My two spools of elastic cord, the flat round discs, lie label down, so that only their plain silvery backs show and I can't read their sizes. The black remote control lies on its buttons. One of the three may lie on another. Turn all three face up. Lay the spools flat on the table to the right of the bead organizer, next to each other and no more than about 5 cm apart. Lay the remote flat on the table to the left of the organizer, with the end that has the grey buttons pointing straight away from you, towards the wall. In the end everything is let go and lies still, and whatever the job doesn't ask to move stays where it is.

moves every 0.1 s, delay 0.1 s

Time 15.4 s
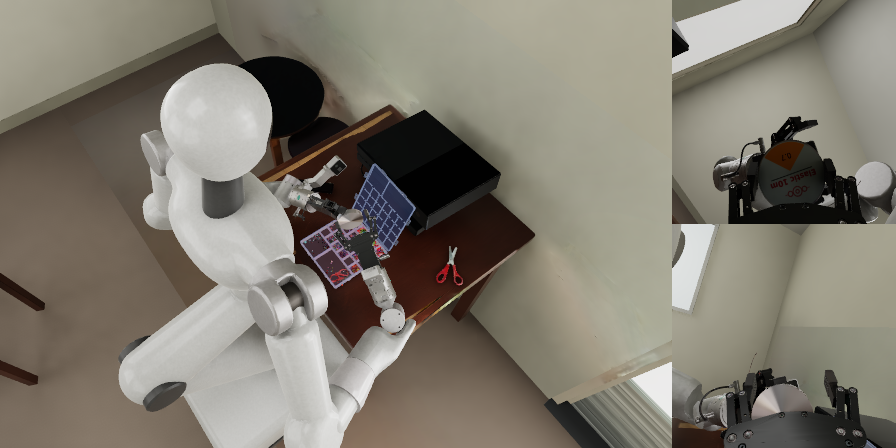C560 R510748401461456581591469527070e494757283 L510760405569458441449414502066e390775424

R506455490486495494500e533447470
R505455491486494494500
R502475495492496496500
R498495498497498498500
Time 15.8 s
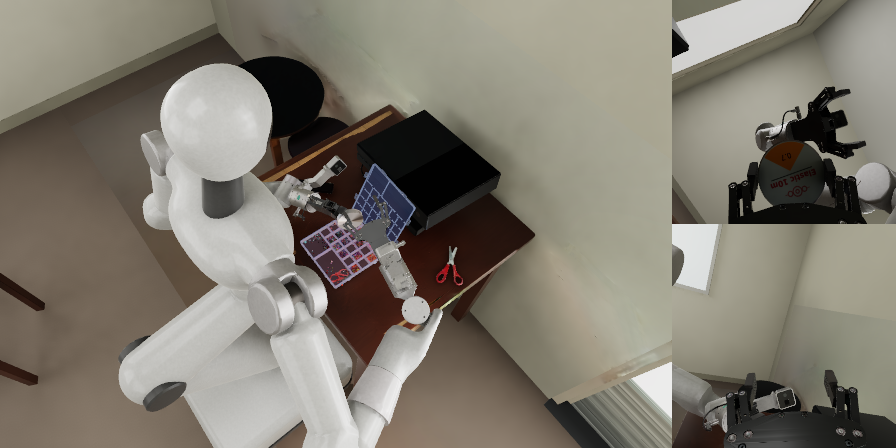C560 R514730397454473585587469538070e505740272 L510760405569458441449414502066e390775424

hold
hold
hold
L501501496501501500490e502501500
L503504484505504500490e506501503
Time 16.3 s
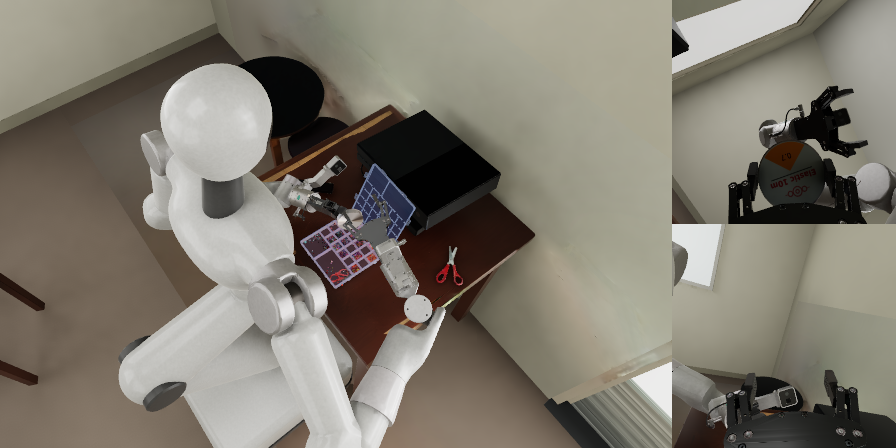C560 R514730397453475585587469539070e506737271 L510761405569459440449414501066e390775424

L506508467511508500490e512503507
L507513454516511500490e517503511
L506518445521514500490e521503514
L503525441526516499490e526503516
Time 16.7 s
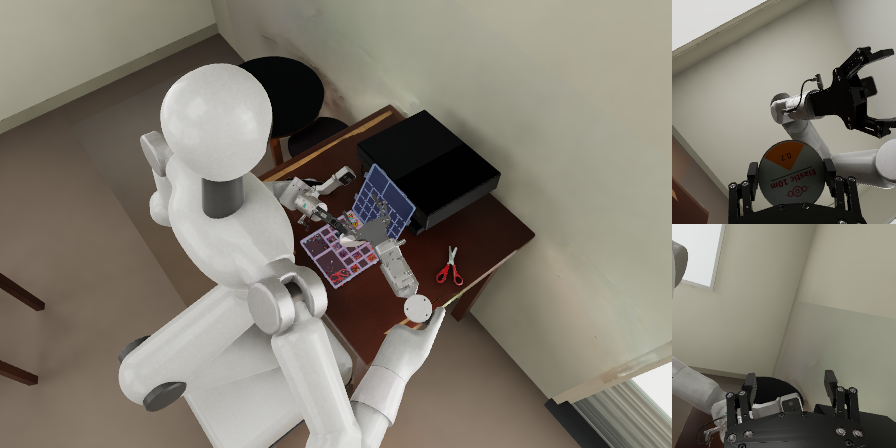C560 R514730397453475585587469539070e506737271 L512766391561472426450414491066e395776427

L500530443530517497490e529502518
L497537449533517496490e531500520
L496543458536516494490e532498521
L497547470537515492490e532496521
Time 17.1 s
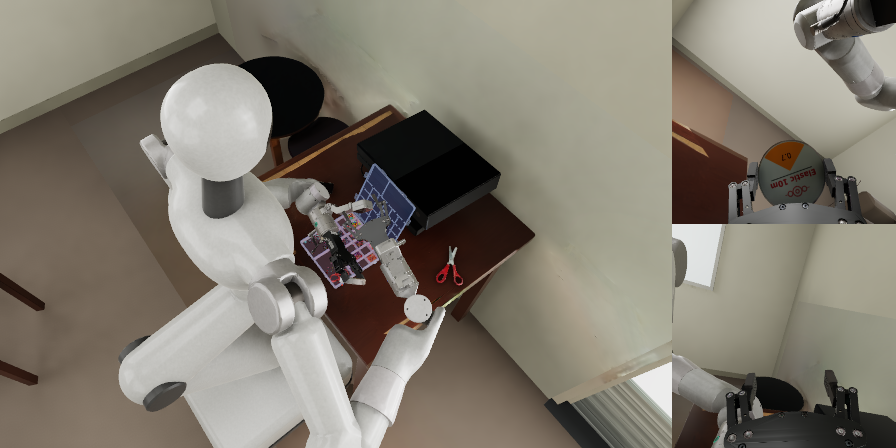C560 R514730397453475585587469539070e506737271 L511783369541510409442426466066e406776435

L499547483537514490490e532494521
L502545495537512489490e530492520
L506541505535510488490e528491519
L509532512531510487490e525490517
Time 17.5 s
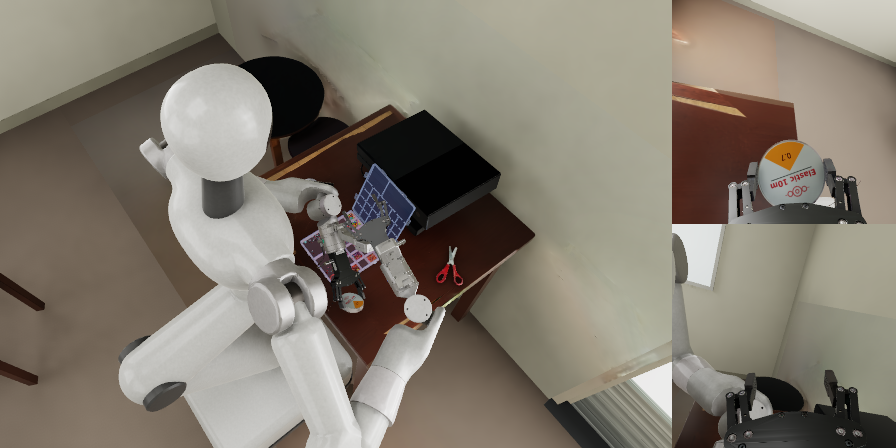C560 R514730397453475585587469539070e506737271 L511803364530554421426461445066e418773443

L511525516527508488490e522490514
L511518515522506490490e518491512
L509512512517505492490e514493509
L506505507510503495490e508496505
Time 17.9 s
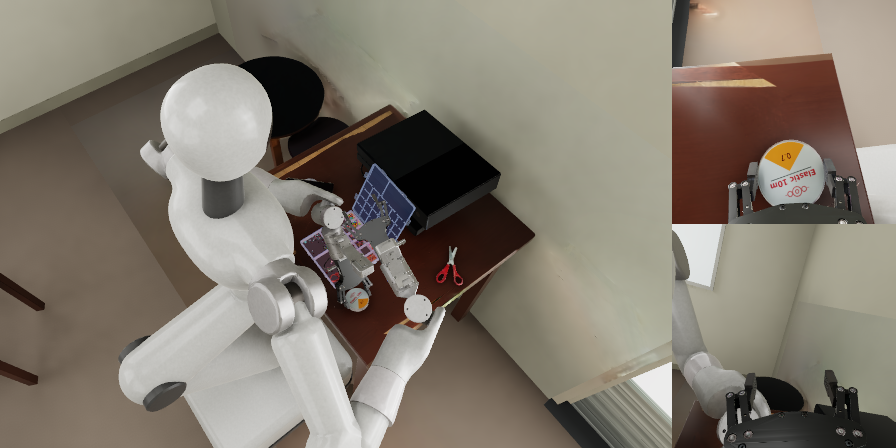C560 R514730397453475585587469539070e506737271 L515814370533574442417494445066e426770448

L502501502503501498490e503498502
hold
hold
hold
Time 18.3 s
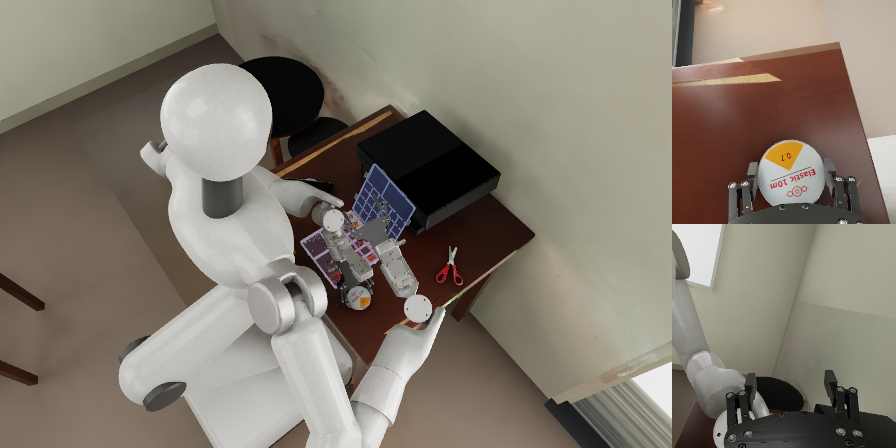C560 R514730397453475585587469539070e506737271 L516815371534576445416499446066e427769449

hold
L501501500
L500502500
L500503500
L500504500
L500505500
L500504500
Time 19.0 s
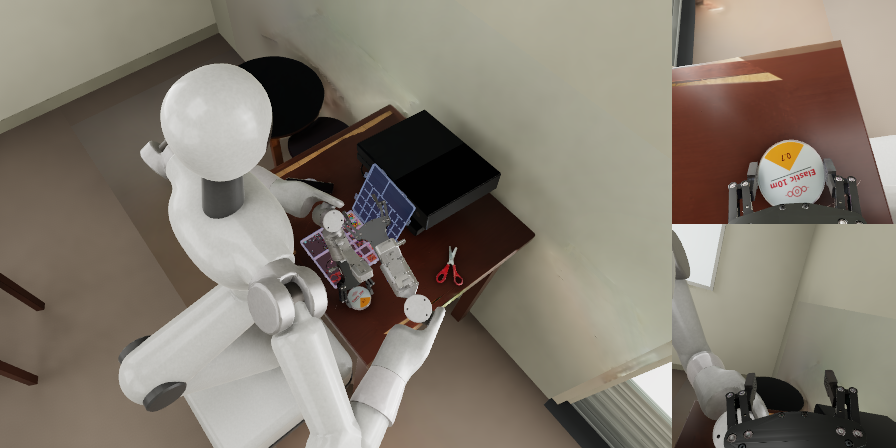C560 R514730397453475585587469539070e506737271 L517816372535576445416500446066e427769449

L499504500
L499504499
L499504500
L500504500
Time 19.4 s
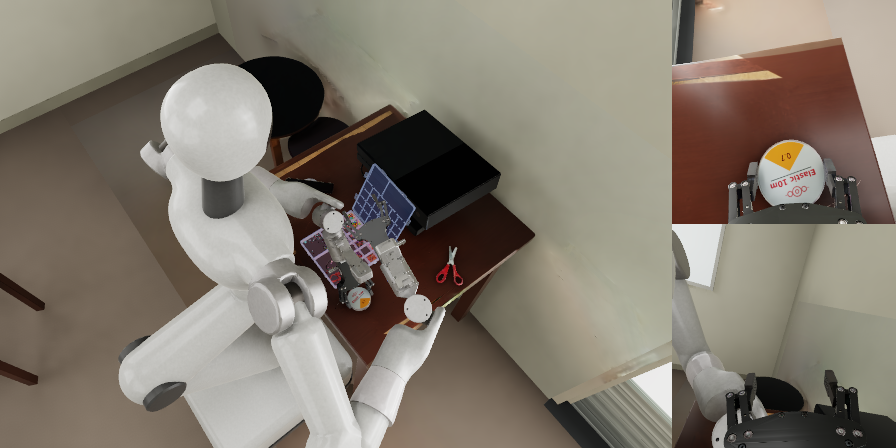C560 R514730397453475585587469539070e506737271 L517817372535576445416500446066e427769449

L500504500
L499504499
L499504499
L500504499
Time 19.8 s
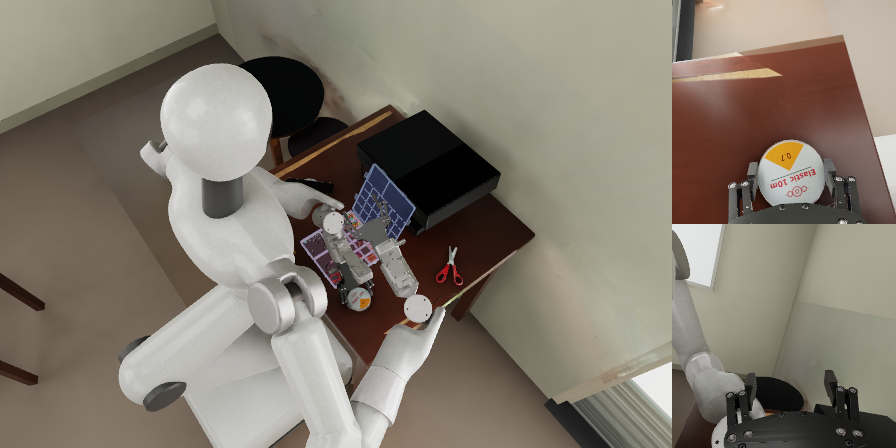C560 R514730397453475585587469539070e506737271 L517818372535576446416500446066e427769449

L500504500
L500505500
L500500500
L500500500500500500490
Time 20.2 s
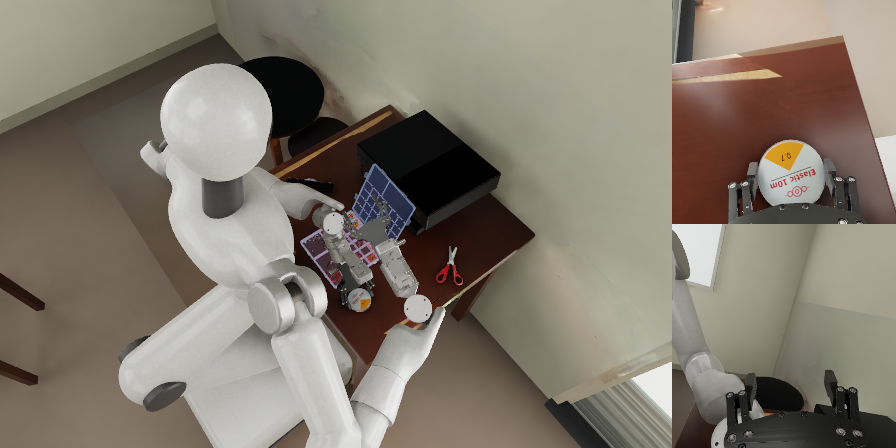C560 R514730397453475585587469539070e506737271 L517818371535576445415500447066e427770449

hold
hold
hold
hold
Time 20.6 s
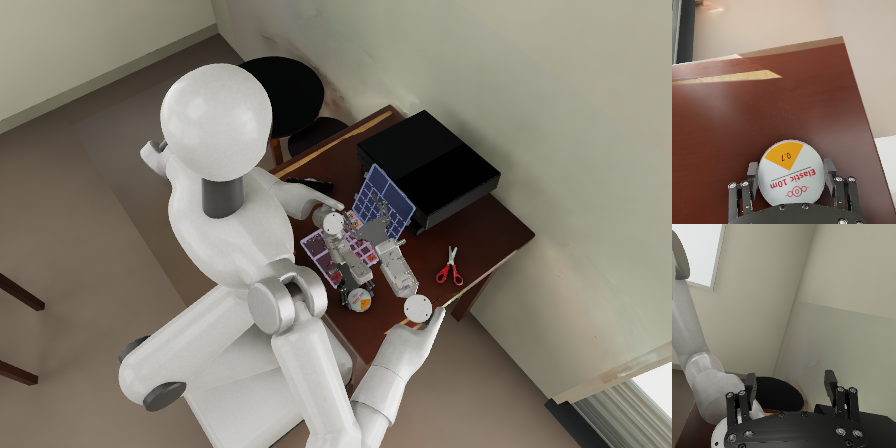C560 R514730397453475585587469539070e506737271 L517818371535576445415500447066e427770449

L500501500500500500514
L500501500500500500506
hold
hold
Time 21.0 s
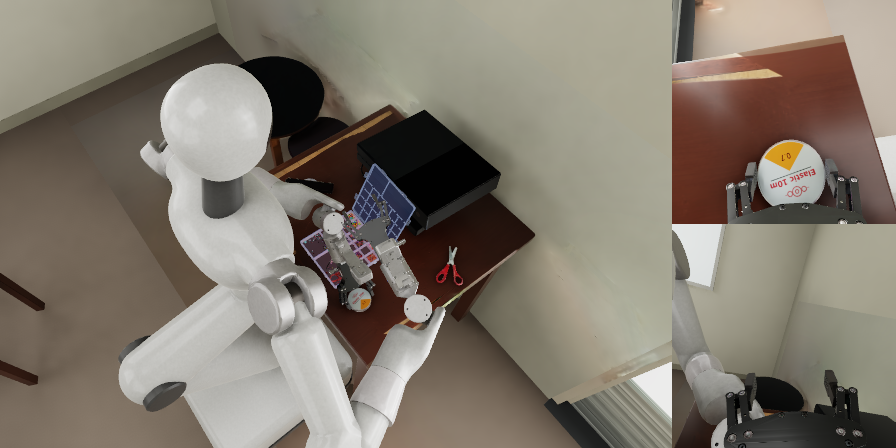C560 R514730397453475585587469539070e506737271 L517818371535576445415500447070e427769449

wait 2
L499489501
L498477503499500499500
L495468510495499496500
L490467517493497494500
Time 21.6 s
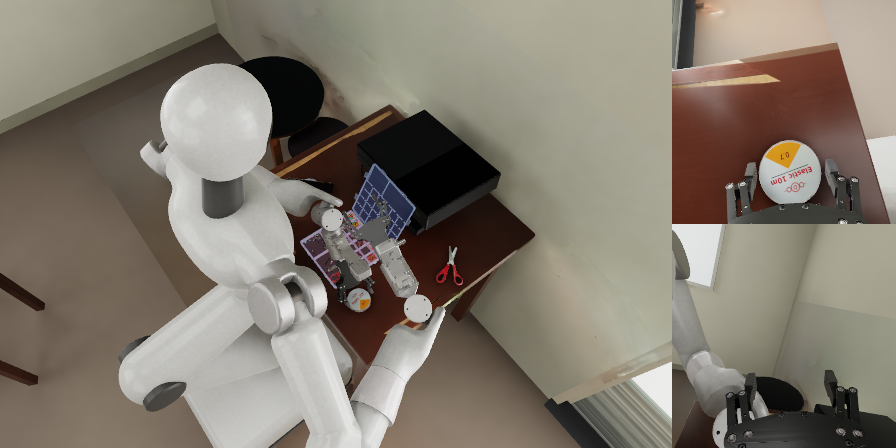C560 R514730397453475585587469539070e506737271 L516811373537573443416501446070e422769451

L484466524491496492500
L481464526489496491500
L480465529489496491500
L480465529489496491500
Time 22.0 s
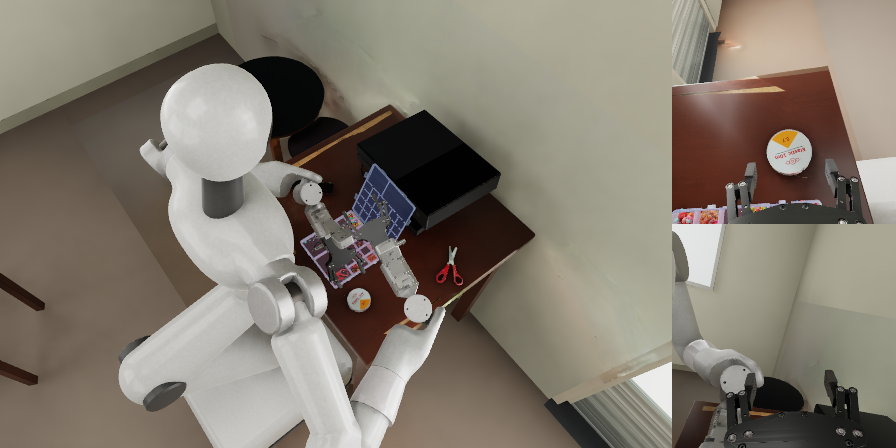C560 R514730397453475585587469539070e506737271 L509798381547561436418502443070e408766457

L481465530490496491500
L481465529490496491500
L488480517494497495500
L496497507
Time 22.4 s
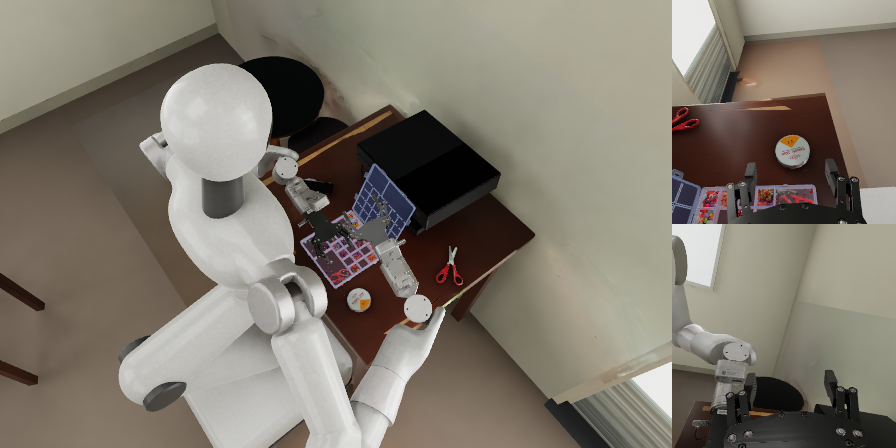C560 R514730397453475585587469539070e506737271 L502784392557544430421504438070e390760461

hold
hold
hold
L500505511501496503500e497497502
L498520541503488510500e486488506
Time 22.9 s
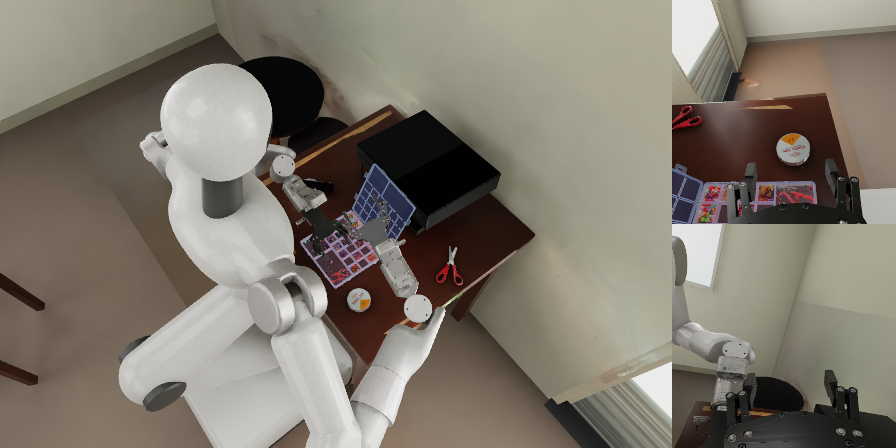C560 R514730397453475585587469539070e506737271 L502784394558544431422503437070e387758462

L491538578506478519500e475476512
L478548609510470525500e468465515
L461546624514468528500e466456516
L447536623515470528500e470452516
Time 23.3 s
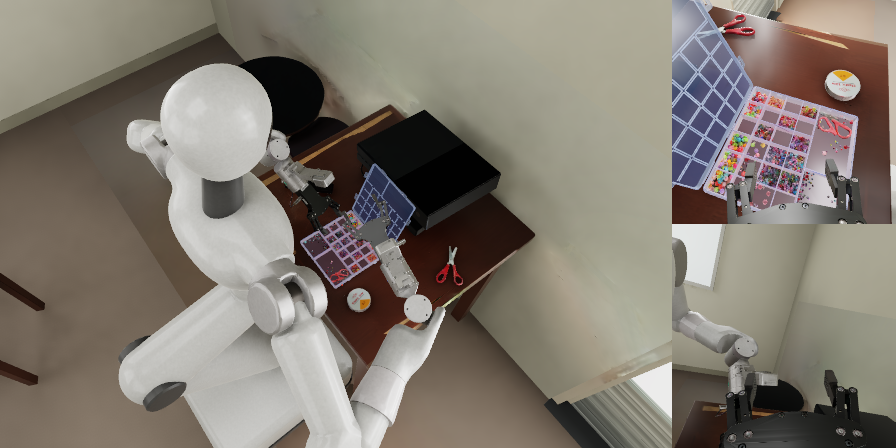C560 R514730397453475585587469539070e506737271 L495799428561567458450491414070e378748466

L442521609515475525500e476453513
L449509584514481520500e484460510
L467501550509489512500e491475506
L487499519503496504500e496490502
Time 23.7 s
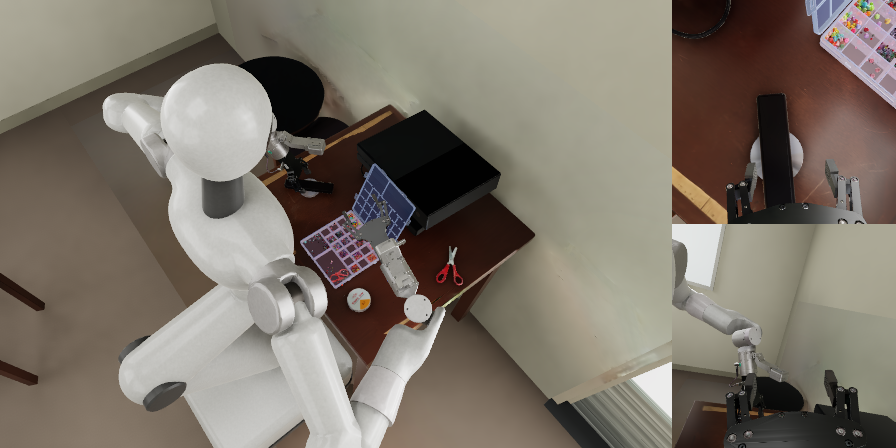C560 R514730397453475585587469539070e506737271 L475807468544590491483499401070e369732471

L497500504
hold
hold
hold
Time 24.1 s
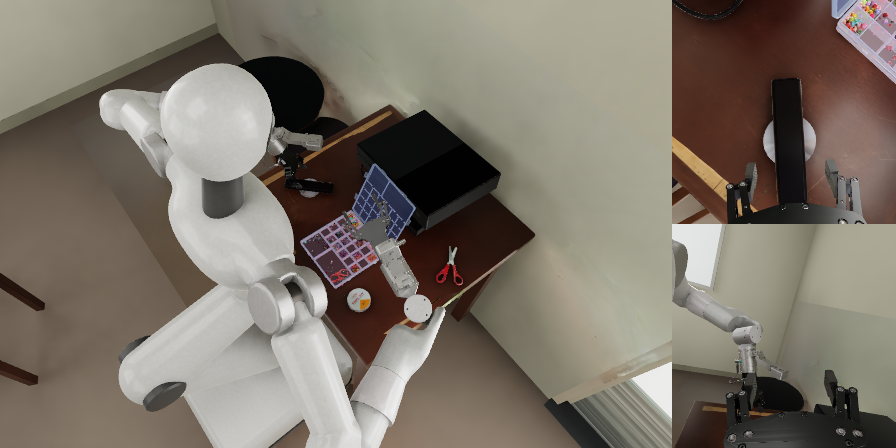C560 R514730397453475585587469539070e506737271 L472807471542591493485500401070e368730471

L501504500500500500492
L501507500500500500492
L502508498500500500495
L502507498
L502506498
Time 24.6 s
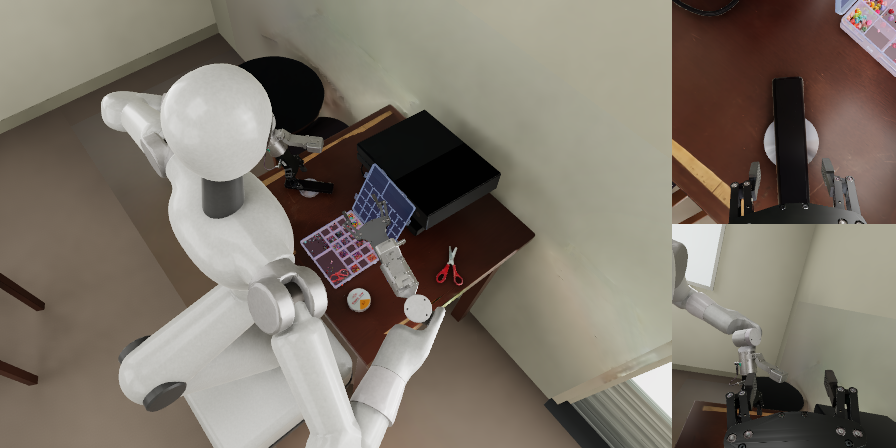C560 R514730397453475585587469539070e506737271 L473809471542591494485500401063e369731471

L501506498
L502505498e503498503
L501504499e503497504
L500504501
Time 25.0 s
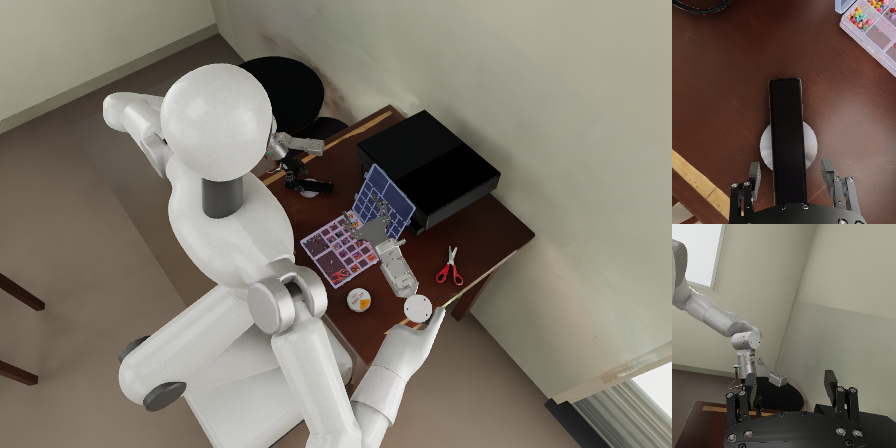C560 R514730397453475585587469539070e506737271 L473811470542591494485500401063e370732471

L500504500
L501504499
L501503499
L501503499
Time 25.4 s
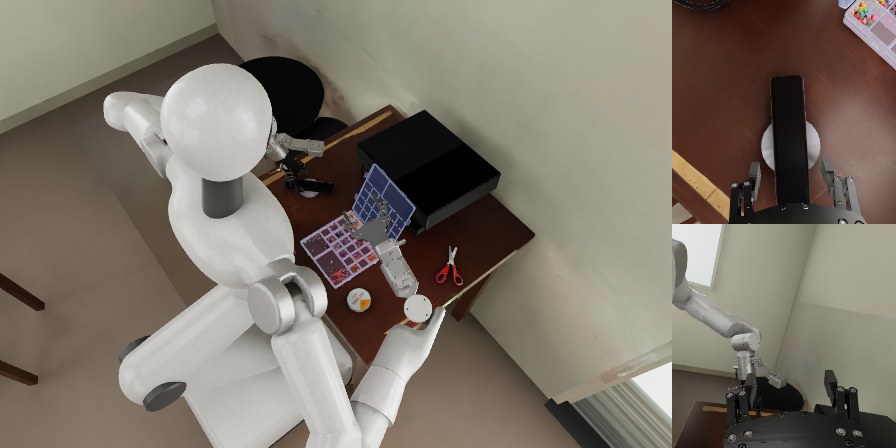C560 R514730397453475585587469539070e506737271 L473813471542591494485500401063e370732472

L501503499
L501504498
L501504498
L501503499e502497503
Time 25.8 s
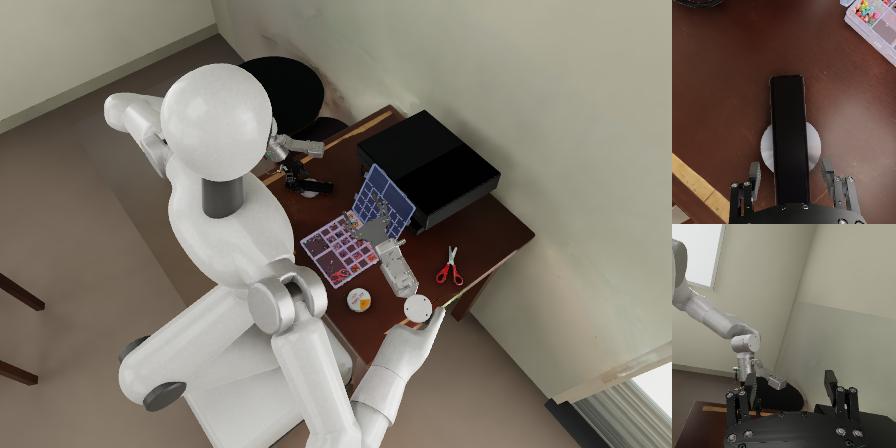C560 R514730397453475585587469539070e506737271 L473814471542591494485500401063e370732472

L501503499e502496503
L500503501
L500503500
L500503500
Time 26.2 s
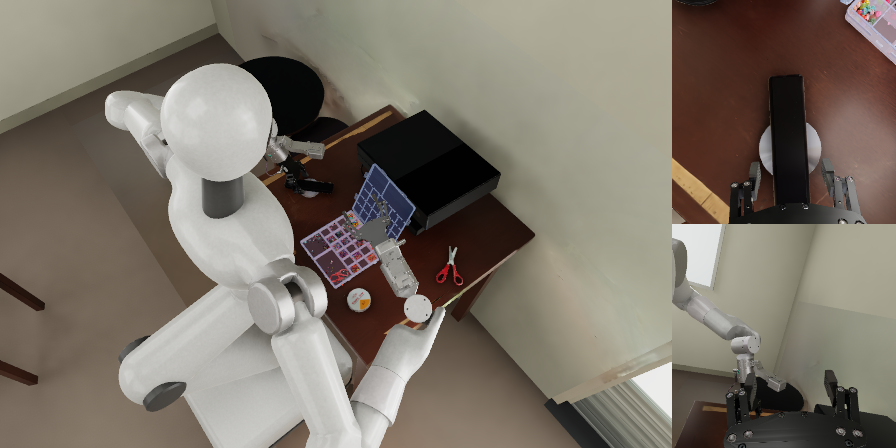C560 R514730397453475585587469539070e506737271 L473815471542591494485500401063e371732472

L501502499
L501501498
hold
hold
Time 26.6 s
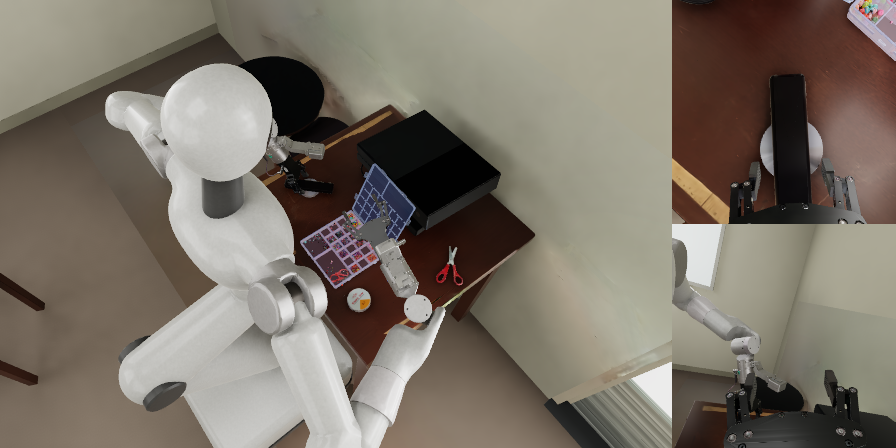C560 R514730397453475585587469539070e506737271 L474816471542591494485500401063e371732472

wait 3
L500500499500500500460
L500500500500500500460
L500500500500500500472
L500500500500500500486
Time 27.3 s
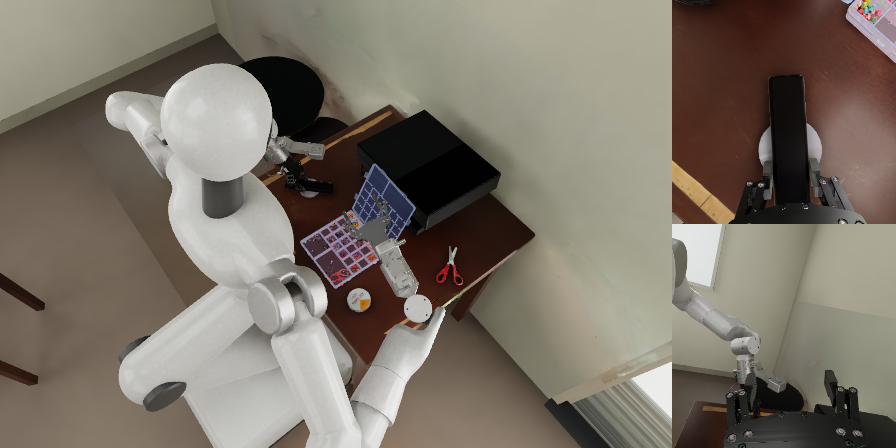C560 R514730397453475585587469539070e506737271 L474816470542591494485500401037e371732472

L500500500500500500486
L500500500500500500486
L500486499499499500490
L500472498
L502467497495499499490
L503469492490499499490
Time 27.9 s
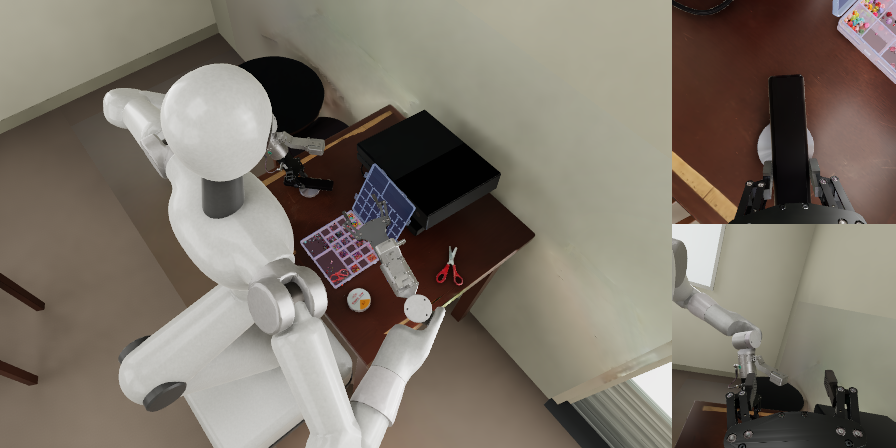C560 R514730397453475585587469539070e506737271 L474809469542590491486496401037e370729473

L504471490486498499490
L506471488484497498490
L506473489484497498490e501487505
L506473487483497498490e501488505
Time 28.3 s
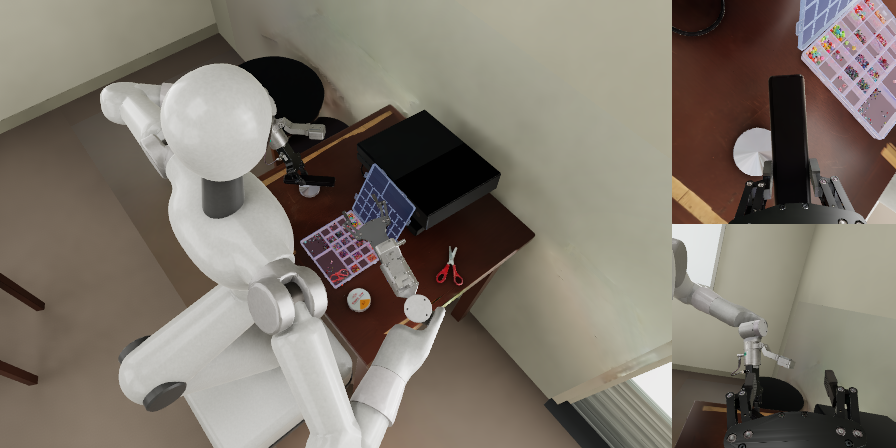C560 R514730397453475585587469539070e506737271 L475797462544585472489474404037e370725474

L506473488484497498490
L506473487483497499490
L506473487483497499490
L507472487483496498490e500493502
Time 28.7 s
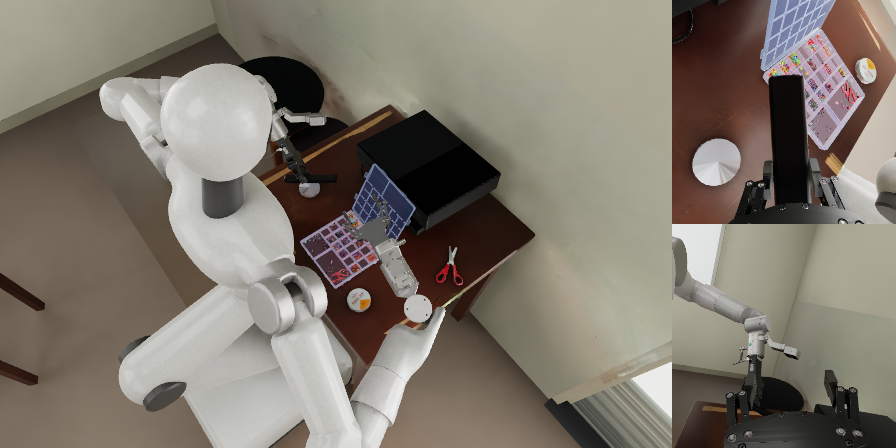C560 R514730397453475585587469539070e506737271 L477786455547575452492450414037e370723475

L506473486483497498490e500491502
L504474487484497498490
L505474486483497498490
L505475486483497499490
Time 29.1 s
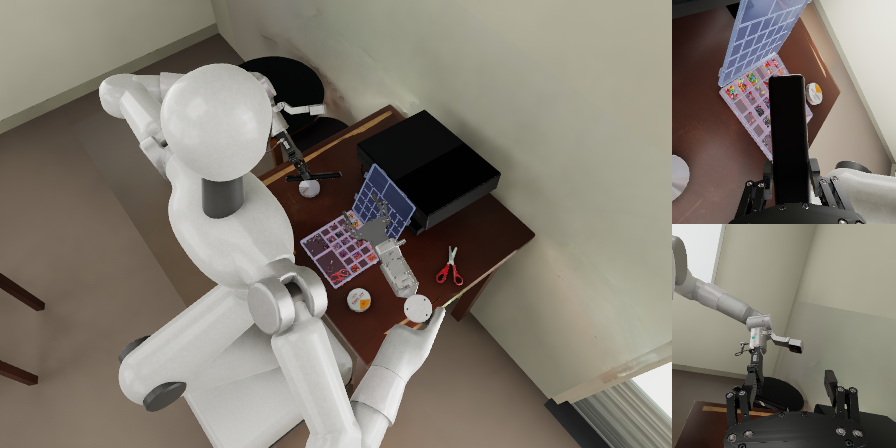C560 R514730397453475585587469539070e506737271 L480774448551558437494429430037e370721476

L506474485482497499490
L505474485482497498490
L505474485482497498490e500494501
L505474485482497499490e500493502
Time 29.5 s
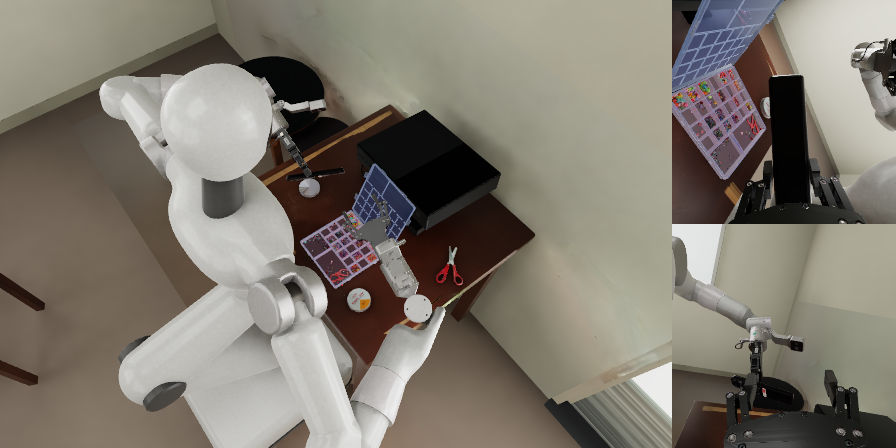C560 R514730397453475585587469539070e506737271 L482763441555538425495413452037e370722476

L505474485483497499490
L505474484483497499490
L504475484483497499490
L504475484482497499490
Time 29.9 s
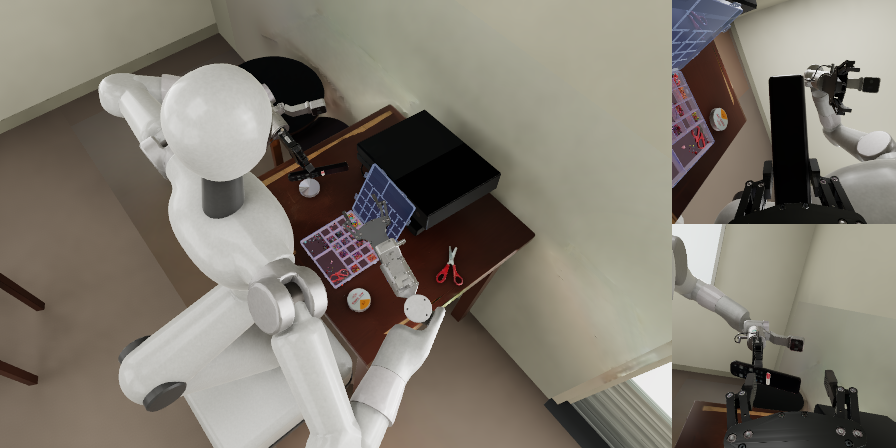C560 R514730397453475585587469539070e506737271 L484751435559516421495403476037e370721476

L504475483482497499490
L505475483482497499490
L504475482482498499490
L504474483482498498490
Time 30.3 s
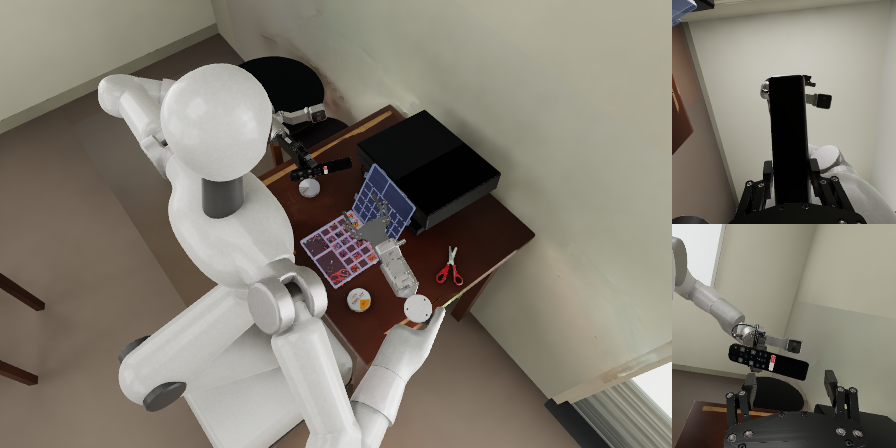C560 R514730397453475585587469539070e506737271 L486740428563494422493400503037e370722475

L502485490490499499490
L500497496
hold
hold
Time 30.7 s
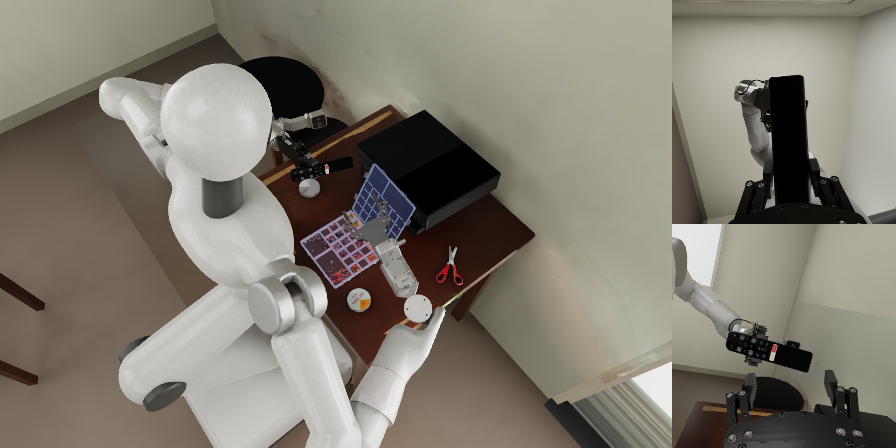C560 R514730397453475585587469539070e506738272 L487735425563484425492401515037e370724475

hold
R498500501501500498500e500502501
R495499503504499492500e501509505
R492496506508498484500e503517512
R490495509511497477500e506524519
R487495513514495472500e510529526
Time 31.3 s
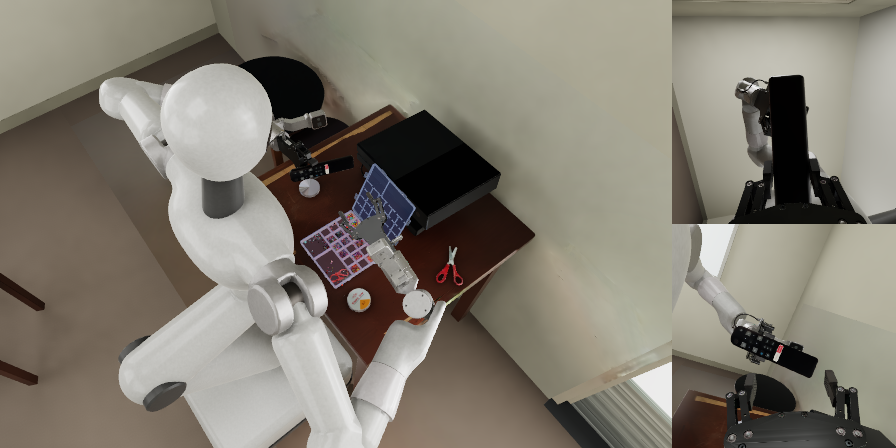C560 R510730399445479581576448538070e508743277 L487735425564484425492401515037e370724475

R485496517515494469500e514530534
R486497522516494466500e518528539
R487498526516493465500e522524544
R489499528515493466500e524518546
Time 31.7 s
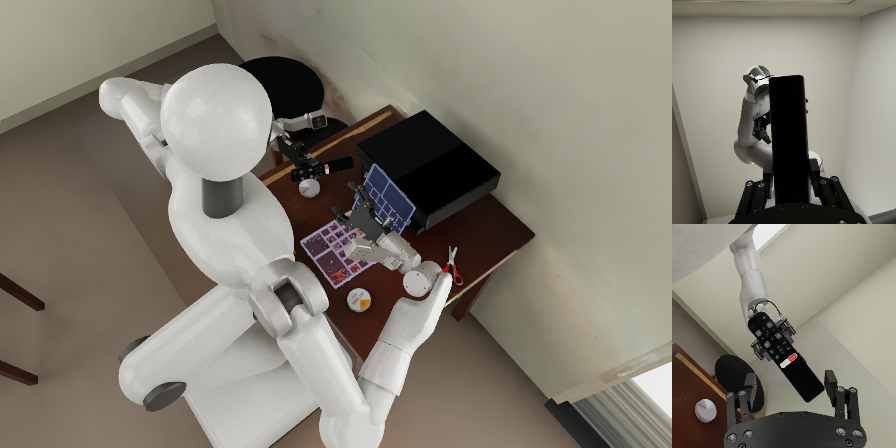C560 R503732406432492573543415531070e513753288 L487735424564484425492401515037e370724475

R492499528513494468500e523512544
R494498525511495472500e521507540
R497496520508496478500e517503532
R499497513505497487500e511500520
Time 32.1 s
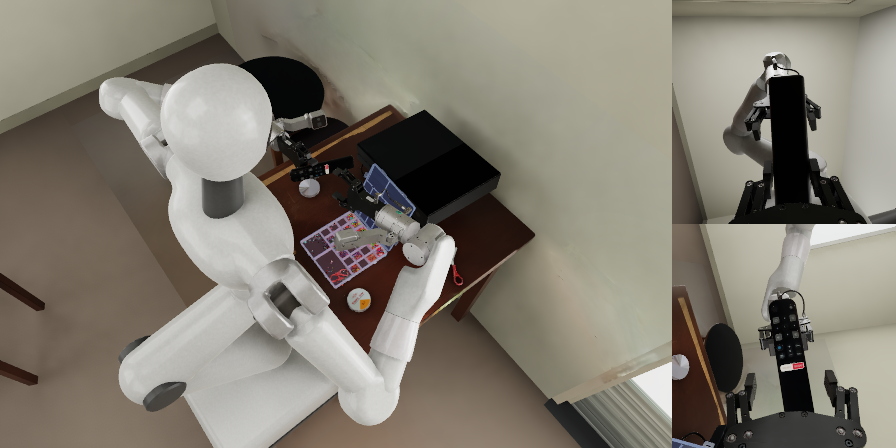C560 R500734416427513567500402519070e521757303 L487735424564484425492401515037e370724475

R500497506503499495500e505500509
R501499502
hold
hold
